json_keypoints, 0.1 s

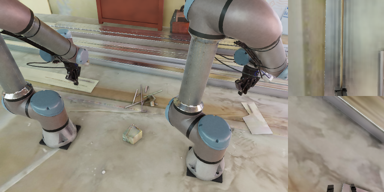R 431 -508 74, 0 0 -100, 54 -84 0, 25. L 353 422 33, 0 -1 -100, 100 -6 0, 2. Camera -533 -204 795, 74 18 -65, 23 -97 0
{"right": {"points": [430.7, -507.7, 193.5, 418.6, -489.2, 73.5, 442.7, -526.8, 73.6]}, "left": {"points": [353.0, 423.2, 153.0, 364.0, 421.7, 33.0, 341.5, 423.2, 33.0]}}

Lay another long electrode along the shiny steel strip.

{"right": {"points": [430.6, -507.6, 193.5, 418.6, -489.3, 73.4, 442.6, -526.6, 73.5]}, "left": {"points": [350.6, 425.9, 152.1, 360.4, 424.5, 32.1, 340.1, 425.9, 32.2]}}
